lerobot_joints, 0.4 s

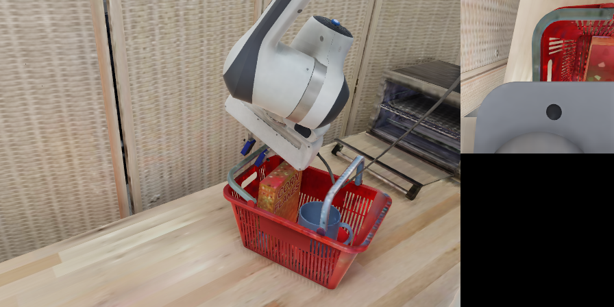R joints 17 1 4 -154 62 179 73, 455 93 181, 39 16 -91, -84 -34 -42, 24. Camera -89 518 570, 72 -49 -49, -55 -84 2
{"j1.pos": 17.4, "j2.pos": 0.6, "j3.pos": 3.6, "j4.pos": -153.9, "j5.pos": 62.4, "j6.pos": 179.2, "j7.pos": 72.7, "grip.pos": 30}

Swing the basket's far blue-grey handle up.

{"j1.pos": 16.5, "j2.pos": 0.1, "j3.pos": 2.7, "j4.pos": -155.0, "j5.pos": 49.4, "j6.pos": 178.0, "j7.pos": 84.0, "grip.pos": 32}
